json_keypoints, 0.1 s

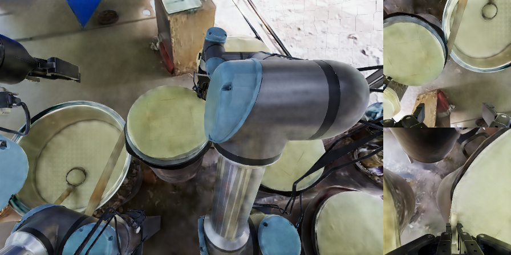R 599 -84 19, -12 12 -98, -68 71 17, 10. L 371 289 416, 47 -2 -88, 3 100 0, 88. Camera 80 2 750, 42 -4 -91, -4 -100 3
{"right": {"points": [613.4, -99.3, 136.9, 608.9, -95.0, 16.1, 588.8, -73.8, 21.3]}, "left": {"points": [314.8, 291.5, 521.9, 373.1, 343.1, 415.9, 369.6, 235.6, 416.2]}}

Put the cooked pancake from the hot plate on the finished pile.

{"right": {"points": [603.3, -88.6, 167.0, 605.6, -91.5, 46.6, 591.5, -76.6, 47.8]}}
